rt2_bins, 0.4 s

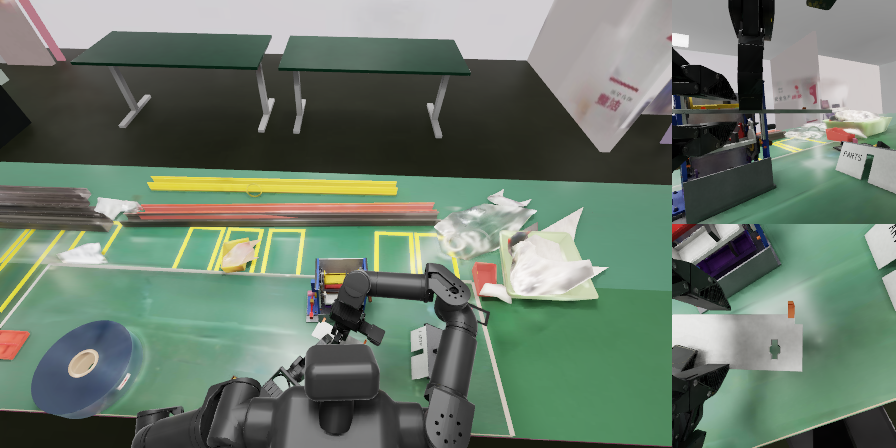R 297 -1 208, 5 8 -100, -91 42 -1, 65. L 295 37 208, 77 -64 -3, 3 8 -100, 28. Camera -105 0 1324, 64 2 -77, 4 -100 1

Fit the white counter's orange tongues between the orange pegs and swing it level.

0 128 128 128 128 128 128 137 136 122 128 128 128 128 186
